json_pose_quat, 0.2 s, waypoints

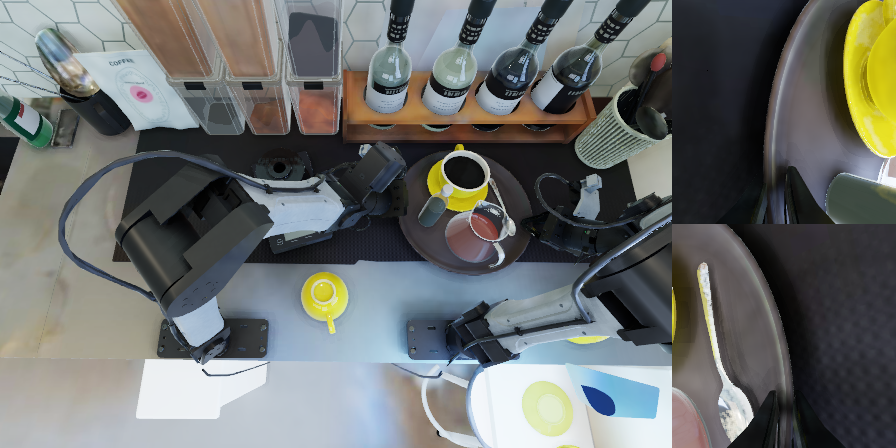R 223 -387 23, 47 39 -79, -17 -84 -52, 10. L 272 -127 25, 29 -59 -75, -18 -81 56, 11. Camera -10 -4 693, 33 1 -95, 1 -100 -1
{"right": {"position": [0.223, -0.387, 0.023], "rotation": [0.243, -0.935, 0.148, -0.211], "gripper": 0.010}, "left": {"position": [0.272, -0.127, 0.025], "rotation": [0.310, 0.935, -0.041, 0.169], "gripper": 0.011}}

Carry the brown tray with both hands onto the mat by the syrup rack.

{"right": {"position": [0.234, -0.383, 0.019], "rotation": [0.271, -0.921, 0.145, -0.241], "gripper": 0.000}, "left": {"position": [0.278, -0.121, 0.009], "rotation": [0.298, 0.934, -0.014, 0.194], "gripper": 0.000}}
